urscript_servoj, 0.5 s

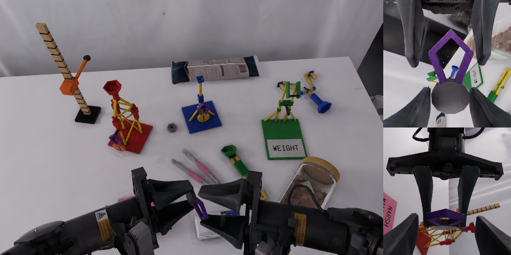R joints 40 65 -24 -60 -45 -20, 174 -8 239, 31 94 -16, 44 1 90, 53. L joints -33 68 -21 57 -48 23, 199 28 224, 37 -91 -18, -44 0 -90, 33. Camera 3 5 707, 58 1 -82, -4 -100 -4
servoj([0.6903, 1.1368, -0.4174, -1.0525, -0.7803, -0.3466]) # right
rq_move(125) # right
servoj([-0.5676, 1.1834, -0.3635, 0.9900, -0.8336, 0.3989]) # left
rq_move(174) # left

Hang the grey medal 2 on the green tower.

servoj([0.7045, 1.1442, -0.4033, -1.0018, -0.7800, -0.3874]) # right
servoj([-0.5588, 1.1797, -0.3674, 0.9905, -0.8422, 0.3887]) # left
rq_move(188) # left
